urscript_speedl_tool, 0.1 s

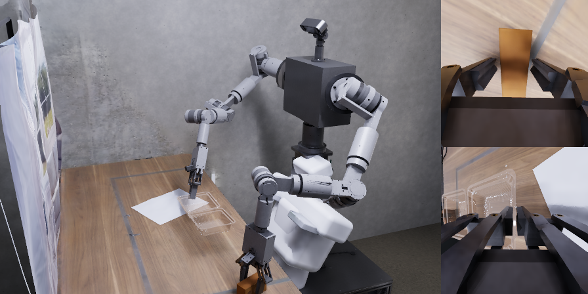R -118 809 1626, -16 84 -52, -35 44 82, 6. L 98 887 1144, -11 99 0, -66 -8 75, 59. Camera 923, 0 34 94, 100 0 0

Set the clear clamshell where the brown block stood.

speedl(in_tool([0.000, 0.000, 0.000, 0.00, 0.00, 0.00]), a=5) # right
rq_move(237) # right
speedl(in_tool([-0.007, -0.002, -0.142, 0.00, 0.00, 0.00]), a=5) # left
rq_move(52) # left
